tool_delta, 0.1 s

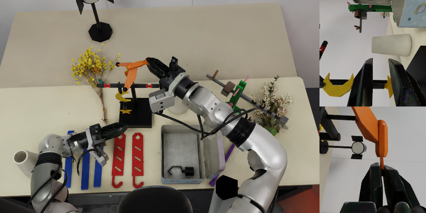R -29 553 409, -74 1 68, -5 -100 -3, 3. L -111 753 318, 94 0 33, 0 100 -1, 17. Camera 864, 0 89 46, 100 1 0

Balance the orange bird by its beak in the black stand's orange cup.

R501495500501500500497 L500500500500500500499
